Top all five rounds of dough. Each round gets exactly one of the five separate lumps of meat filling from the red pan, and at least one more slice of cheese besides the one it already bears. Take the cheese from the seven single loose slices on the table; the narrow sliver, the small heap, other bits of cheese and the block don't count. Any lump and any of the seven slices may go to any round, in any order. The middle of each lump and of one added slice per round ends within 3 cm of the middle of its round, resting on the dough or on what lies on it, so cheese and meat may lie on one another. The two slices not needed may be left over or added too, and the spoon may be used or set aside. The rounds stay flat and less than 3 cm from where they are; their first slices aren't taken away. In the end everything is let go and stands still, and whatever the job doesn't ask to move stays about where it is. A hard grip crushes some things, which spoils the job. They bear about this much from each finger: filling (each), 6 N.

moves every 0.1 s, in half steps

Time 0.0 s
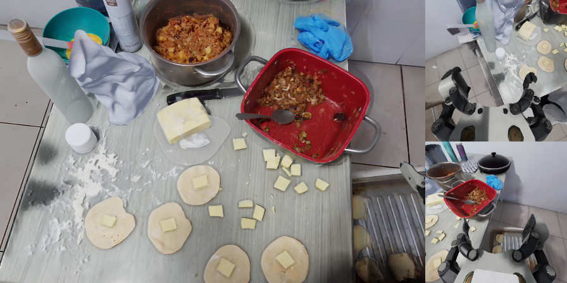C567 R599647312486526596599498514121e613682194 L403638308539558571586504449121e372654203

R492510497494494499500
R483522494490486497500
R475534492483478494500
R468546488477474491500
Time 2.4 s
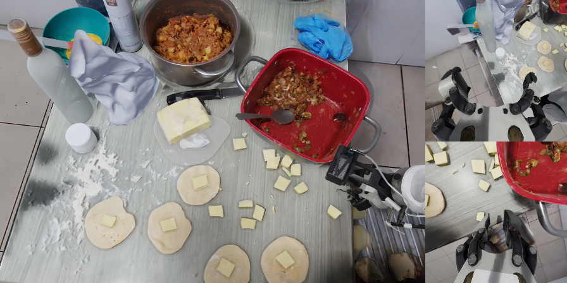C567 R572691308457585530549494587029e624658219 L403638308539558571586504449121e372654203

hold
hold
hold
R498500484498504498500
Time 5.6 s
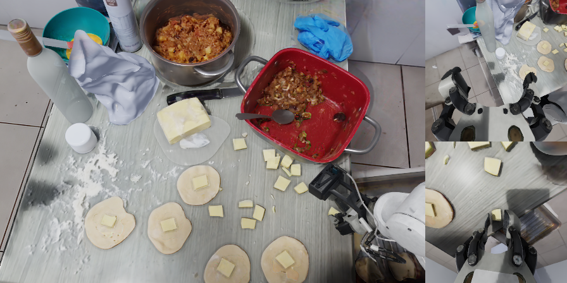C567 R570702295474593525570501571029e628649215 L403638308539558571586504449121e372654203

R498508498e502486500
R498508498e504484499
R502504502
R500506500
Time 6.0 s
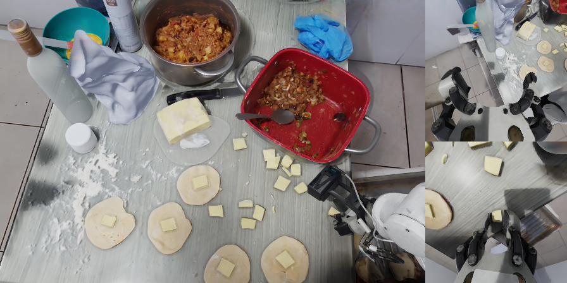C567 R570703295474593525570501571029e628647215 L403638308539558571586504449121e372654203

R500500500
R500500500
hold
hold
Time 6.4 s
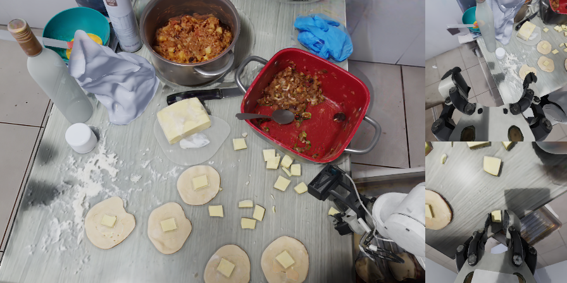C567 R570703295474593525570500571029e628647215 L403638308539558571586504449121e372654203

R498498500
R498496500
R500498500500500500485
R500498500502500500485
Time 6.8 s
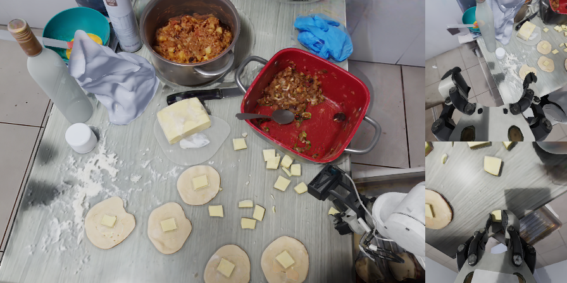C567 R570703295474593525570501571022e628647215 L403638308539558571586504449121e372654203

R500498500502500500490
R498498500500500500495
R498500500500500500495
R498500500500500502495
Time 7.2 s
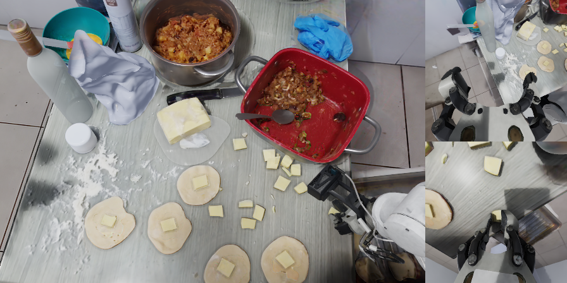C567 R570702295474593525570500571019e628647215 L403638308539558571586504449121e372654203

R500484500500500502505
R502472500
R501454504
R498442502
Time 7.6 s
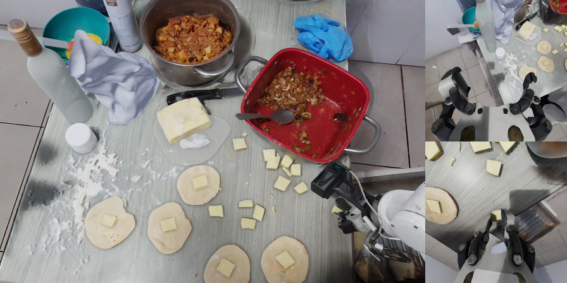C567 R571696295473593524570501571019e629646215 L403638308539558571586504449121e372654203

R499460504
R499486504e502486502
Re502490500
hold
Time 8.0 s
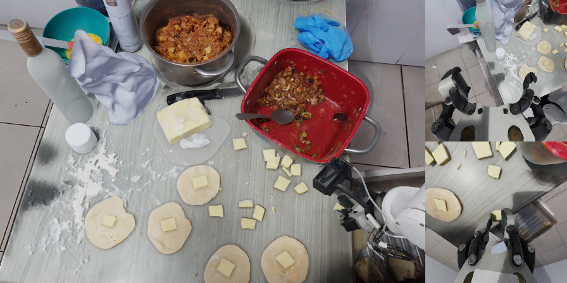C567 R570693295473593525570501571019e629644216 L403638308539558571586504449121e372654203

hold
hold
hold
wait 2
R479498483500496500500
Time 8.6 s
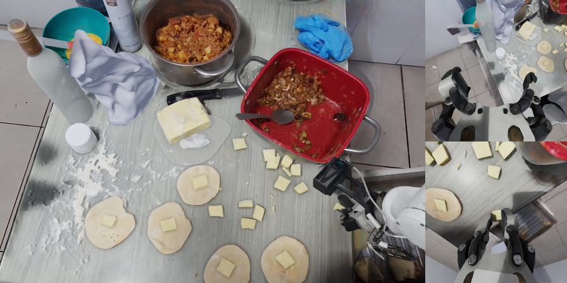C567 R570693295473593525570501571019e629644216 L403638308539558571586504449121e372654203

R461498467500494500500
R431498443500482498500
R415500427500472498500
R403500419500466500500
